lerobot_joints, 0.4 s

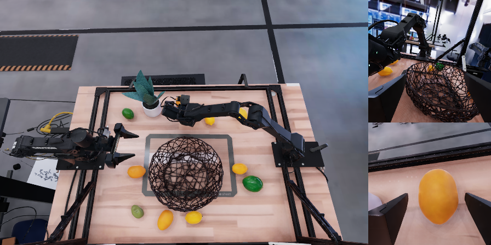R joints -14 143 110 -31 46 71, 262 37 47, 77 10 -63, -2 -98 -19, 73. L joints -2 2 0 3 2 -13, -14 220 207, -6 -100 2, -98 6 21, 80. Camera -292 23 1014, 42 0 -91, -1 -100 -1
{"right_j1.pos": -14.5, "right_j2.pos": 143.1, "right_j3.pos": 109.8, "right_j4.pos": -31.1, "right_j5.pos": 46.0, "right_j6.pos": 70.5, "right_grip.pos": 91, "left_j1.pos": -1.5, "left_j2.pos": 1.7, "left_j3.pos": 0.3, "left_j4.pos": 2.8, "left_j5.pos": 1.7, "left_j6.pos": -12.7, "left_grip.pos": 100}

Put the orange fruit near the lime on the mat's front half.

{"right_j1.pos": -15.9, "right_j2.pos": 147.1, "right_j3.pos": 113.9, "right_j4.pos": -31.1, "right_j5.pos": 47.4, "right_j6.pos": 70.5, "right_grip.pos": 86, "left_j1.pos": -1.5, "left_j2.pos": 1.7, "left_j3.pos": 0.3, "left_j4.pos": 2.8, "left_j5.pos": 1.7, "left_j6.pos": -12.7, "left_grip.pos": 100}
